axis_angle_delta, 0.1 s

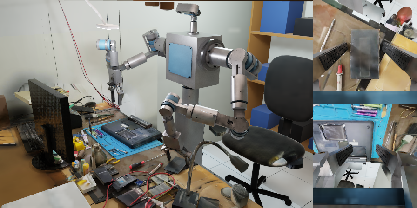R 357 -277 174, 0 0 -100, 12 -99 0, 65. L 295 268 3, -36 -18 -91, -44 90 0, 92. Camera 1094 1239 773, -53 -78 -34, -83 56 0

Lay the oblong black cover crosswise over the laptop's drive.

right position: 0.1 0.2 -0.1; rotation: 0.21 -0.78 0.59 0.2; gripper: 6.6
left position: 0.0 0.0 -0.2; rotation: -0.04 -0.09 0.99 0.3; gripper: 9.3
